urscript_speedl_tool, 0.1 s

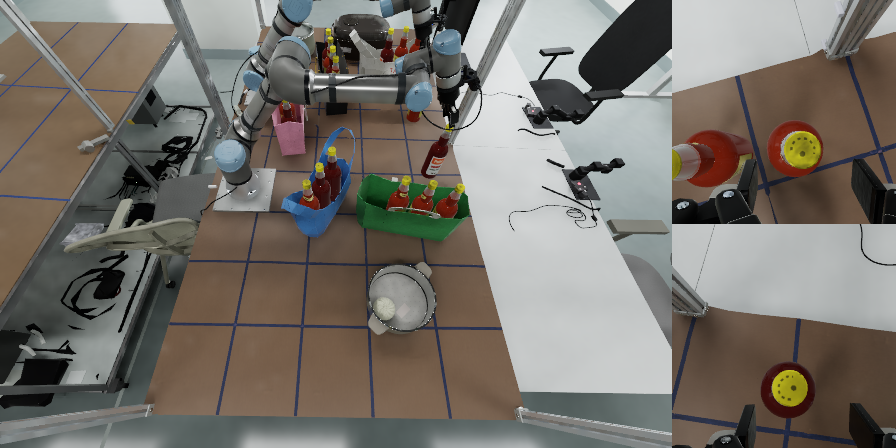R 444 687 869, 37 93 5, 13 0 -99, 66. L 432 694 1292, 36 93 -11, -30 0 -95, 66. Camera 1007, 1 86 50, 100 -1 0

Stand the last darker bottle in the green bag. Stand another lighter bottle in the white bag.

speedl(in_tool([-0.001, 0.003, -0.003, 0.00, 0.00, 0.00]), a=5) # right
rq_move(62) # right
speedl(in_tool([0.000, 0.000, 0.000, 0.00, 0.00, 0.00]), a=5) # left
rq_move(62) # left
